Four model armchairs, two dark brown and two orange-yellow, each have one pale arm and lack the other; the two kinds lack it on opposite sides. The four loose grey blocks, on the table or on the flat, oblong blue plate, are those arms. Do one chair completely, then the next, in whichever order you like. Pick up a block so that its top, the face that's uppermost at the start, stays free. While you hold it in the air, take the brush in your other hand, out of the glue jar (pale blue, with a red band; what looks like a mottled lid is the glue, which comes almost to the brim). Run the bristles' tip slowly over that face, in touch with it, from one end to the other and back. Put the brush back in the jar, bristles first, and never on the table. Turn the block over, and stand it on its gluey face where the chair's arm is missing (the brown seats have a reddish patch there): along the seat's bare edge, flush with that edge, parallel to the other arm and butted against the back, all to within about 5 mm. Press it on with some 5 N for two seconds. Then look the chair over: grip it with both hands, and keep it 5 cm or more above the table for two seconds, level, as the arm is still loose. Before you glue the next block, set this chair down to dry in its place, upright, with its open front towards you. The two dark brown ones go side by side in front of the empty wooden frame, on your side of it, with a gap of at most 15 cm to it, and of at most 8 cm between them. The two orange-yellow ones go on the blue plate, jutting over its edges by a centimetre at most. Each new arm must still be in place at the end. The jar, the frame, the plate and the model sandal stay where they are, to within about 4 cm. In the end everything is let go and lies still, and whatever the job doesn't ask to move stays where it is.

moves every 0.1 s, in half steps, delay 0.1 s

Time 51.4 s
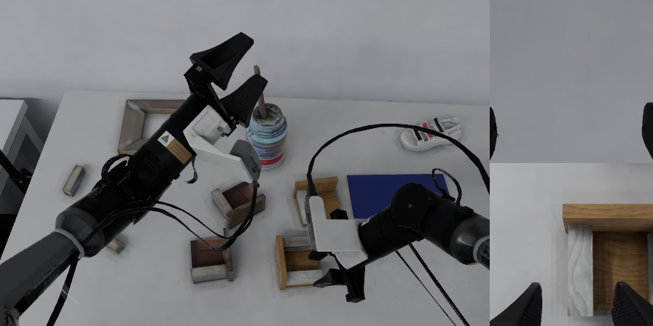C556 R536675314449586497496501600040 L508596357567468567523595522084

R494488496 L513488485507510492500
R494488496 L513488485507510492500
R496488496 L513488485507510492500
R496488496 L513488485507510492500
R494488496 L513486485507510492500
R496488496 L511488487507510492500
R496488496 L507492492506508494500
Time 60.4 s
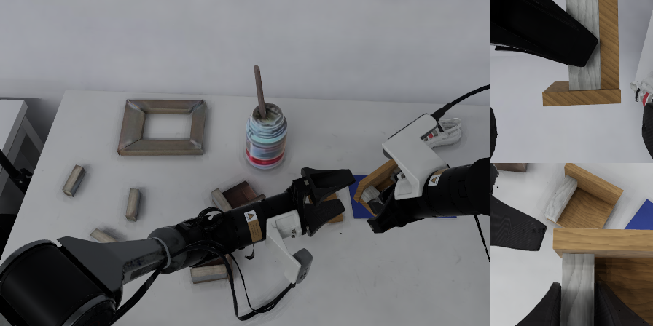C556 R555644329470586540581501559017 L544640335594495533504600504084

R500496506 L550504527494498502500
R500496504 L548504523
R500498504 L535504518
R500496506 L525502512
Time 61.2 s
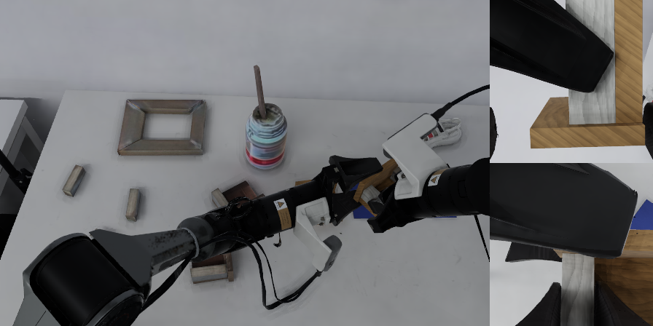C556 R555644329470586540581501559017 L553640340594496533503600502070

R500498504 L502502504498500502460
R502502504 L502492502500500498460
R502502504 L502492502500500498460
L500492502500500498460
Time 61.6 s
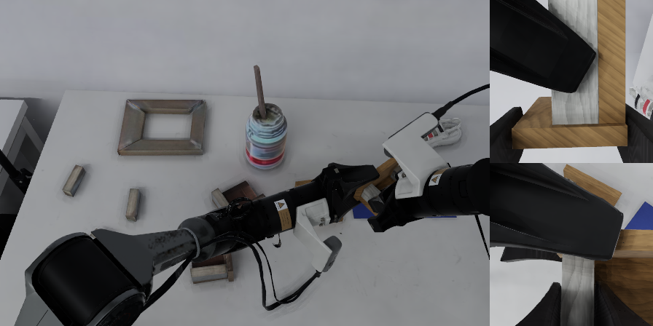C556 R555643329470586541581500559017 L553642340594498534502600502051

R502500504 L500488502
R502498504 L502486500
R502496504 L502484500
R502492504 L500480500
R502490502 L500478500
R502488502 L500478498
R500488502 L500478498
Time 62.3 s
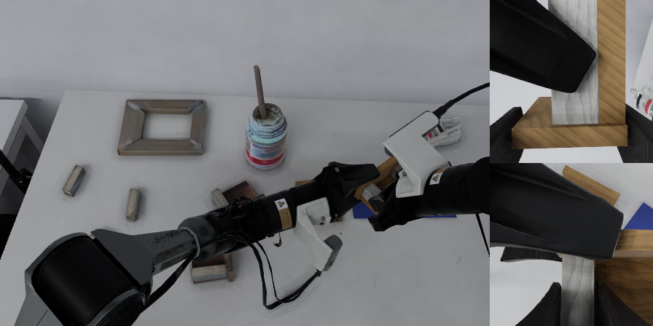C556 R555642330470586541581500559017 L554641340594497534502600502051

R500488502 L500478498
R500488502 L500478498
R500490502 L500478498
R500490502 L500478498
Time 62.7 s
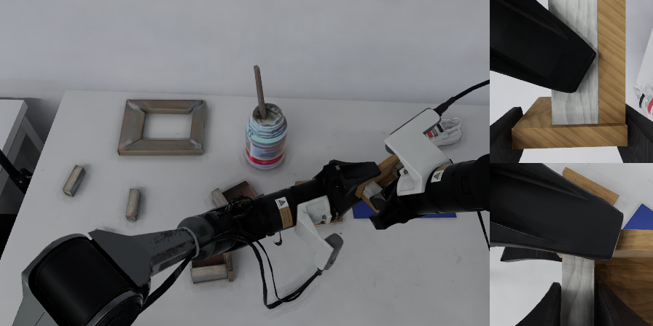C556 R555641330470586541581500559017 L554639340594497534503600502051

R500488502 L500478498
R500488502 L500478498
R500488502 L500476498
R500488502 L498478498
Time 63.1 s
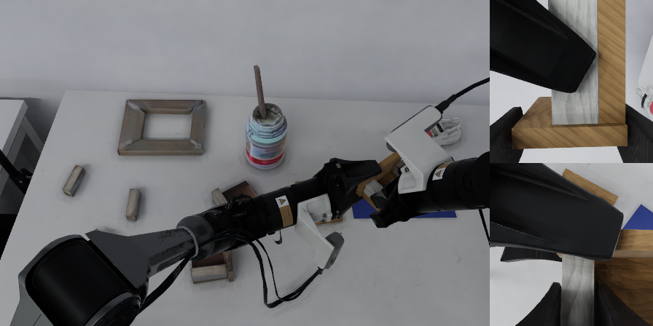C556 R555640330470586541581500559017 L554638340594497534503600502051

R500488502 L498476498
R500488502 L498476498
R500488502 L500476498
R500488502 L498476500
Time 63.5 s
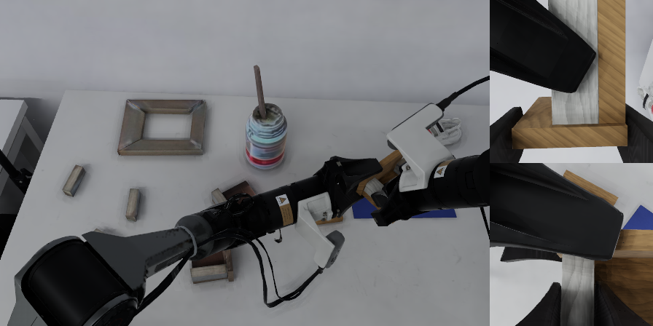C556 R555639329470586541581500559017 L554637340594497534502600502051

R500488502 L498476500
R500488502 L498476500
R500488502 L498476500
R500488502 L498476500
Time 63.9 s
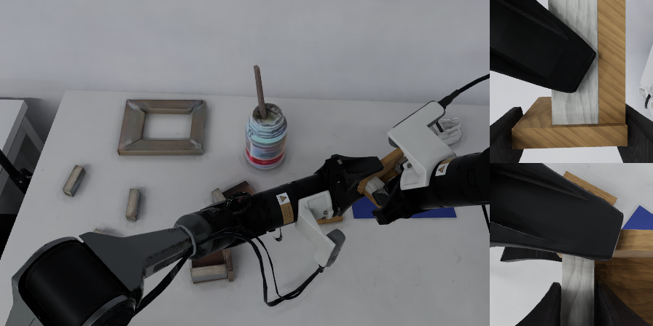C556 R555638329470586541581500559017 L554636340594497534502600501051

R500488502 L498476500
R500488502 L498476500
R500488502 L498478500
R498492502 L498480500500500500534
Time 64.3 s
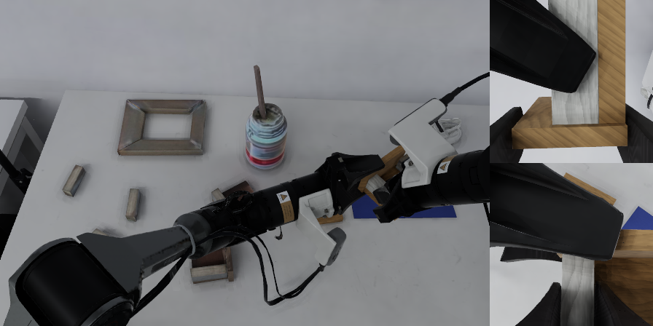C556 R556637330470586541581500559017 L554635340594497534502600501051

R498494502 L496482500500500500534
R498496502 L496484500502500500528
R500496502 L496484500502498500508
L496484500
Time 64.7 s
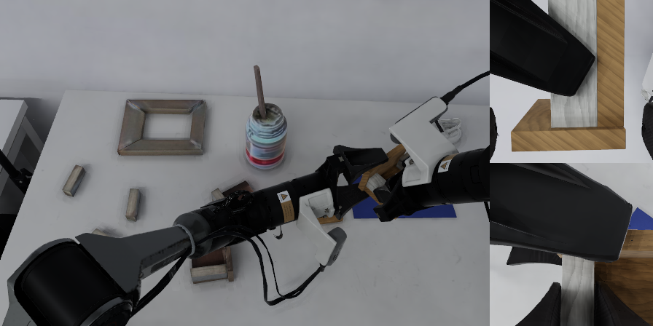C556 R556636330470586541581500559017 L554635340594497533503600501084

L496484502
L496486502
L496486502
L496486502
L474492494
L451496487
L437502480
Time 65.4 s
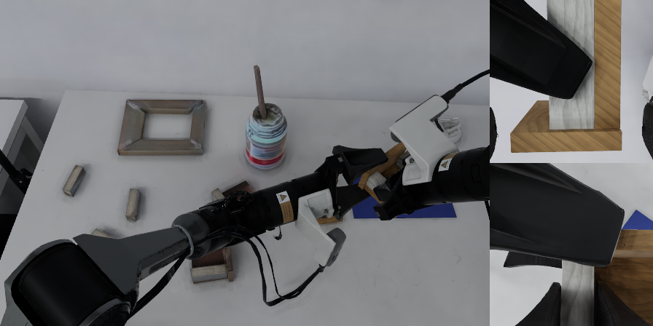C556 R555636330470586542581500559017 L552634338594497533503600501084

L431506480502500502500
L451502485
L473500490
L490498495
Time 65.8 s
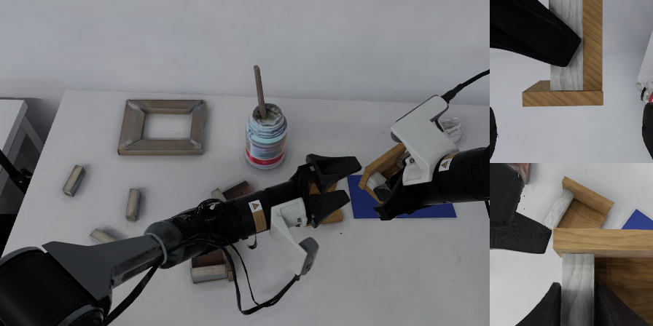C556 R556636330470586542581500559017 L543635336594497533503600501084

L494500498
L494500498
L496500496
L496500496
L496500498
R504508508500504500490 L487506513494494502462
R509516515500508500490 L478512527486488505462
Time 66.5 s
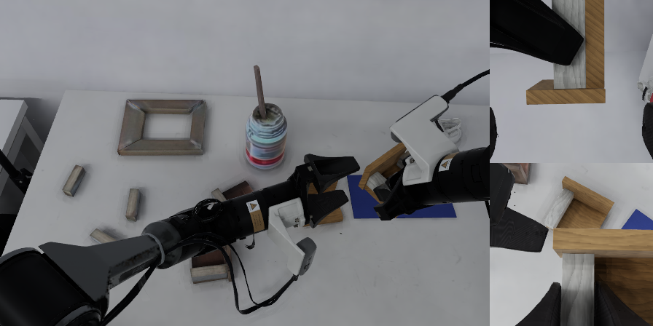C556 R556636330470586542581500559017 L543634336594497533503600502071

R520528533500516500490 L457524555472474506476
R529540548500522500490 L437536580460462508495
R544556563500530500490 L410550602446448507500
R554568571502536500490 L391558611436440506500
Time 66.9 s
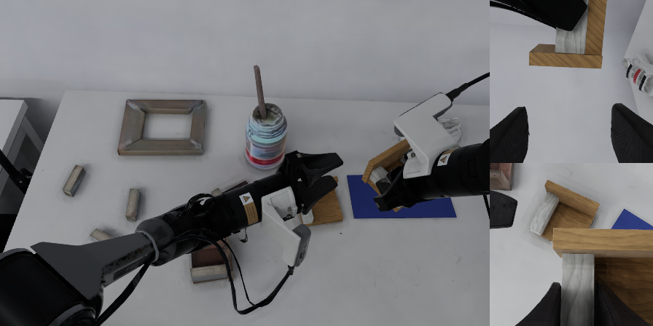C556 R559640336474586544587500550017 L536638346588506548501599486047

R565576574502540500490 L372564604432436502500
R571578574504540500490 L362566595430432498500
R576580567504540500490 L354566577432430494500
R580580561504540500490 L352570561431430490500
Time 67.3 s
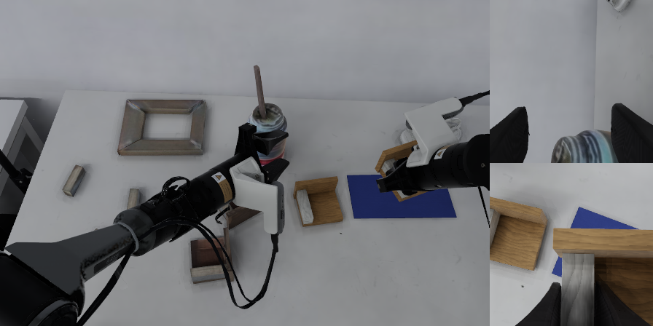C556 R568651347482586548595501532017 L518647361568525569511590457047

R579580553504538500490 L348570541433430488500
R579578547504536498490 L347570527435428486500
R570566536504530498490 L350570507435428486500
R562554528504524498490 L353570493437428484500
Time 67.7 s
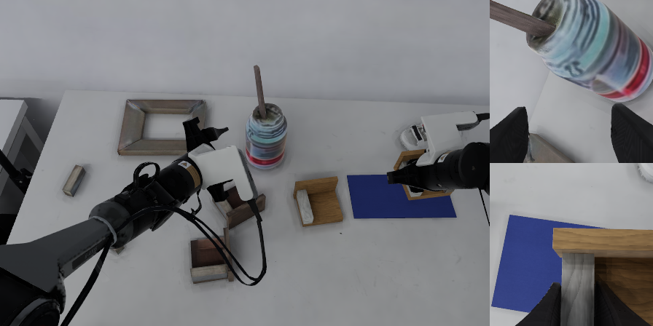C556 R581668356494587550600502508017 L491658368537550578544565438047

R543536517504516498490 L358570473437426482500
R531522512506512498490 L363568460439426480500
R518508505506506498490 L372566442439426480500
R512498503506502498490 L377564429439426480500
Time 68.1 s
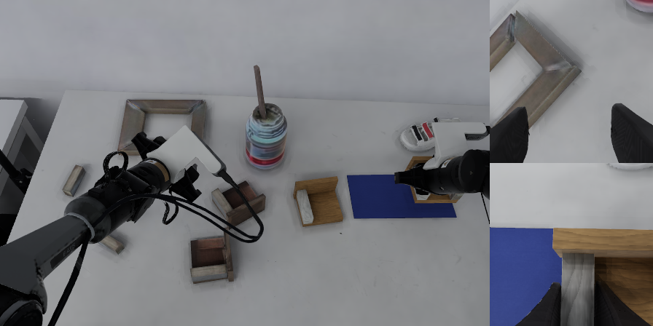C556 R586674358498587550600503500017 L473666365517568571573540444047

R508492502506498496490 L389562415437426480500
R504490500504498496490 L396560404437424480500
R502490500 L414552399441432484500
R502490500 L428544400445438485500
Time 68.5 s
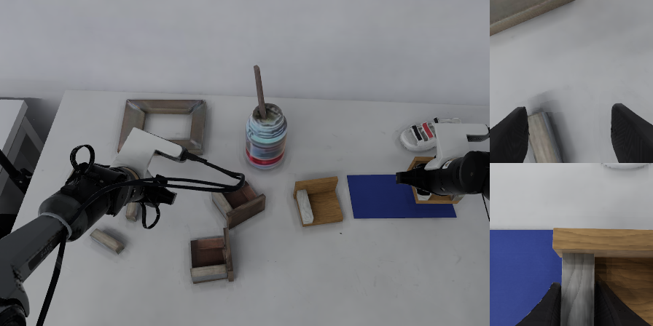C556 R587674358498587550600503499017 L456672353501587550597511478047

R502490500504498496490 L447536415455456491500
R502490500506498496490 L459532428462468494500
R502490500 L471528446472484502500
R500490500 L477524457478494505500
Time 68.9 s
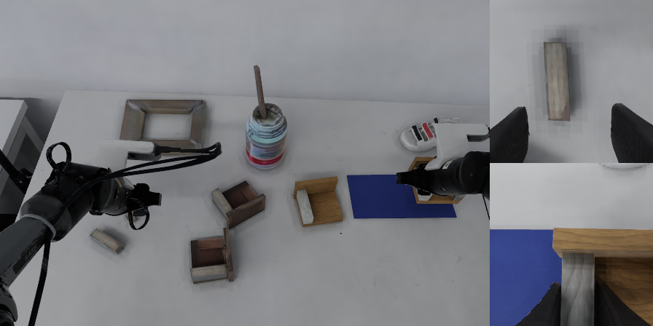C556 R587674358499586550600502499017 L452674346500593538600501498047

R500490500 L480522465483500509500
R500490500 L480524465483502509500
R500490500 L480524465483502509500
R500490500 L480524465483502509500
R500490500 L480524465483502509500
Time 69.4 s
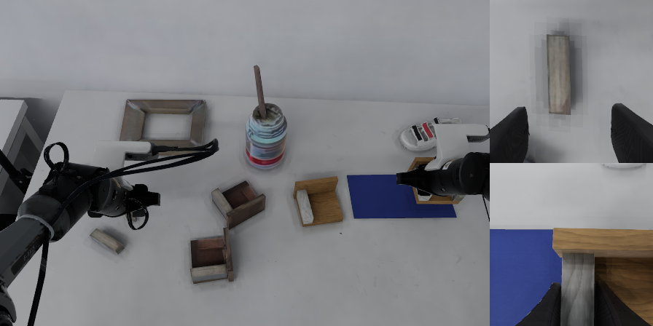C556 R587674358499586550600502499017 L452674345500593538600500499047

R500488500 L480524465483502509500
R498490502 L480524465483502509500
R498492502 L482524467483502509500
R498496500 L484520471485502509500
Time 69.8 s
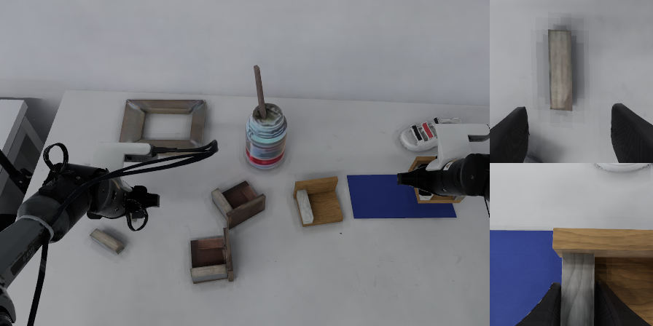C556 R588674358499586552600501499017 L451675344499594535600501500047

R498496500 L489514481488502507500
R498496500 L489512487490502507500
R498496500 L491510487492502504500
R498496500 L491510489492502504500
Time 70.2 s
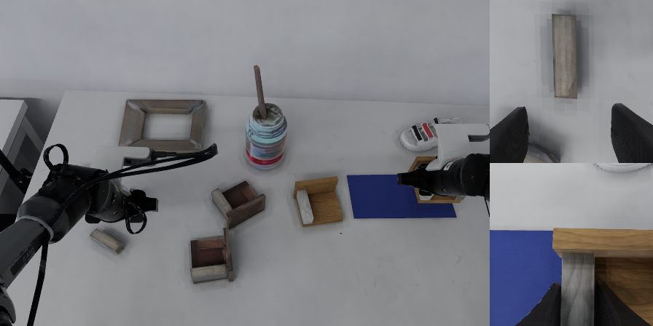C556 R588674358499586552600501499017 L451675343499594533600502500047

R498496502 L491510489492502504500
R498496502 L491510489492502506500
R498498502 L491510489492502506500
L491510489492502504500
L491510489492502504500
L493510488492502504500
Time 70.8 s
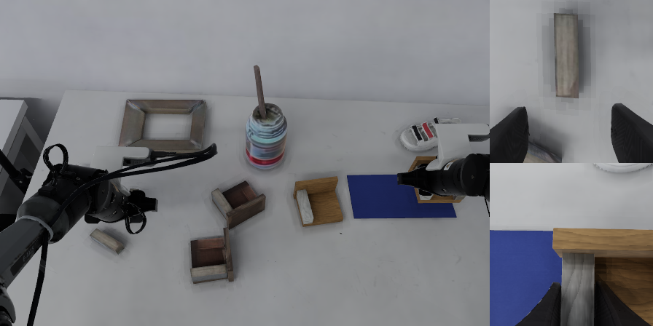C556 R587673358499586552600501500017 L450675343498594533600502500047

L491510489492502504500
L491510489492502504500
L491510489492504506500
L493510488492502504500
L493510488492502504500
R498506500498500502490 L493510488492502504500
R498514500 L493510488492504504500
R500528500 L493510488492504504500
R500544502496500502490 L494508492494502504500
R500554498494500502490 L494508492496502504500
R502558494492500502490 L494508492496502504500
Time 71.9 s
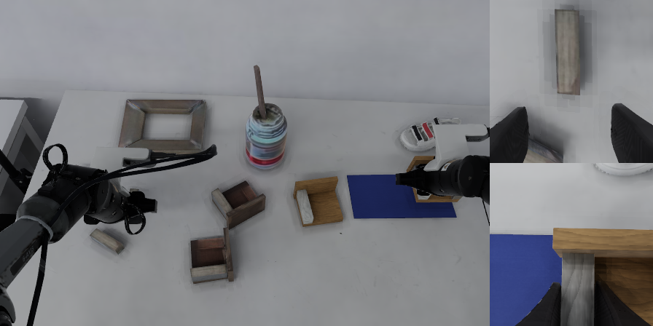C556 R587676359499585552600501500017 L450675342498595532600502499047

R502550492494500502490 L496508492494502504500
R502542492 L496508494494502504500
R503532492 L496508494
R504526494 L494508494
